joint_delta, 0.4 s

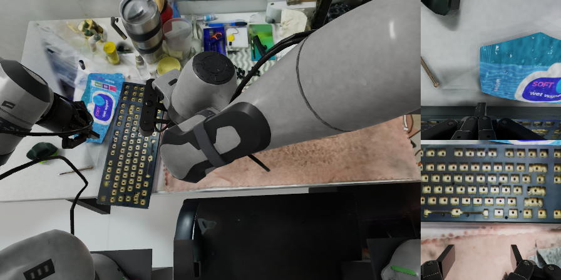R joints 52 37 6 -118 24 170 -51, 349 189 53, 4 31 -95, 99 -12 1, 72. L joints 29 16 -17 -152 -38 156 -35, 364 393 48, -4 -34 -94, 99 -12 0, 0. Camera 49 96 811, 35 -1 -94, -4 -100 -1

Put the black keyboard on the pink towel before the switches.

R514540493535490504524501 L503525492525499480506500
